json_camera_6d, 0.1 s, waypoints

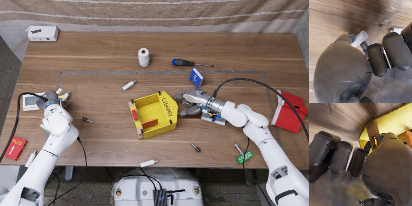R 94 27 1085, -67 49 56, 29 87 -41, 20, tips -34 -151 231, -31 -177 231, -14 -149 134, 6 -152 126, 27 -156 120. L -429 -13 1124, 12 20 97, -91 -38 19, 15, tips -37 154 229, -39 177 229, -9 137 133, 10 139 129, 36 142 125. Camera 1037, 0 -43 -90
{"right": {"position": [0.094, 0.027, 1.085], "rotation": [0.680, 0.109, 0.725, 0.294, 0.866, -0.405], "gripper": 0.020, "thumb": [-0.034, -0.151, 0.231], "index": [-0.031, -0.177, 0.231], "middle": [-0.014, -0.149, 0.134], "ring": [0.006, -0.152, 0.126], "little": [0.027, -0.156, 0.120]}, "left": {"position": [-0.429, -0.013, 1.124], "rotation": [-0.405, 0.904, -0.134, -0.907, -0.379, 0.185], "gripper": 0.015, "thumb": [-0.037, 0.154, 0.229], "index": [-0.039, 0.177, 0.229], "middle": [-0.009, 0.137, 0.133], "ring": [0.010, 0.139, 0.129], "little": [0.036, 0.142, 0.125]}}

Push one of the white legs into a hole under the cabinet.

{"right": {"position": [0.094, 0.028, 1.086], "rotation": [0.681, 0.104, 0.725, 0.299, 0.864, -0.404], "gripper": 0.000, "thumb": [-0.034, -0.151, 0.231], "index": [-0.030, -0.176, 0.231], "middle": [-0.014, -0.149, 0.134], "ring": [0.006, -0.152, 0.126], "little": [0.027, -0.156, 0.120]}, "left": {"position": [-0.403, -0.011, 1.108], "rotation": [-0.491, 0.864, -0.114, -0.860, -0.459, 0.223], "gripper": 0.000, "thumb": [-0.037, 0.154, 0.229], "index": [-0.039, 0.177, 0.229], "middle": [-0.009, 0.137, 0.132], "ring": [0.010, 0.139, 0.129], "little": [0.036, 0.142, 0.125]}}
